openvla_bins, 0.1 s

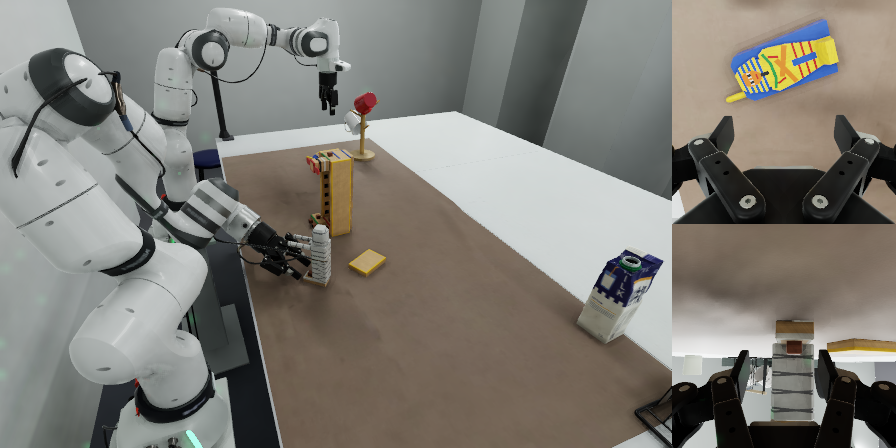R -89 120 961, 79 61 2, 35 -48 80, 57. L -33 -472 1531, 0 85 53, 39 49 -78, 87. Camera 647, 0 -85 -53

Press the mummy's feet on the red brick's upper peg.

130 130 129 128 128 128 167 128 128 128 128 128 128 252
